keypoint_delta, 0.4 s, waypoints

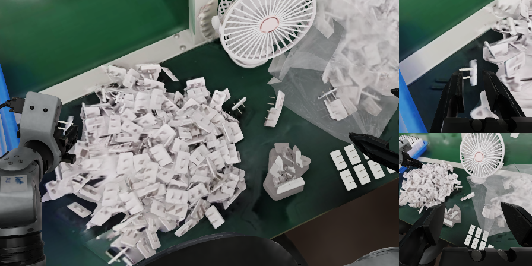R 226 532 160, -61 57 55, 71 8 70, 80. L -224 714 195, 13 77 63, 98 -1 -19, 27. Camera 737, 0 97 25, 100 0 0

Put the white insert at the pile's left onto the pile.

L502505502495501500504501498
